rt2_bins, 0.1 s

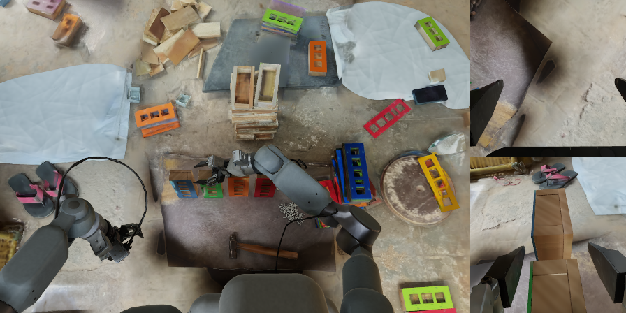R 507 201 246, 0 87 -49, 100 -1 -1, 61. L 233 389 333, -12 -23 -97, -62 78 -10, 100. Camera 72 49 1513, 37 1 -93, -1 -100 -1

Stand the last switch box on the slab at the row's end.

0 128 114 136 128 128 128 100 128 128 128 128 128 128 0
